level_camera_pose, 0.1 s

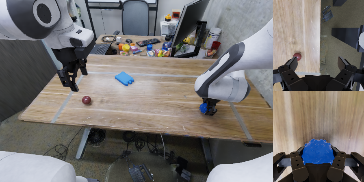R 387 619 431, 1 100 -1, -9 0 -100, 44. L -219 326 362, -1 100 0, -9 0 -100, 85. Camera 641, -1 73 69, 100 2 0
R597655358501600499491500400044 L445581341499600500491500400085

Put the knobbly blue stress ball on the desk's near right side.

R597655357500600500491500400005
